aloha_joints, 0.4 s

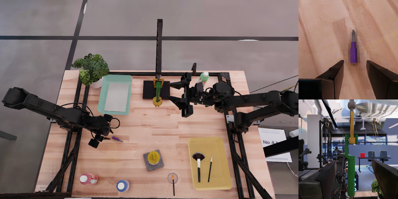R joints -6 71 42 49 -4 2, 34 -56 403, 3 94 34, 100 -4 1, 49. L joints -10 57 16 -19 3 13, -53 243 42, -15 -50 -85, -92 39 -7, 31. Camera -296 12 1025, 43 2 -90, 1 -100 -1
[-0.172, 0.989, 0.272, -0.323, 0.058, 0.218, 0.39, -0.113, 1.243, 0.730, 0.858, -0.076, 0.027, 0.61]

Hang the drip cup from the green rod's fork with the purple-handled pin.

[-0.132, 1.074, 0.262, -0.229, 0.109, 0.231, 0.38, -0.113, 1.243, 0.730, 0.858, -0.076, 0.027, 0.62]
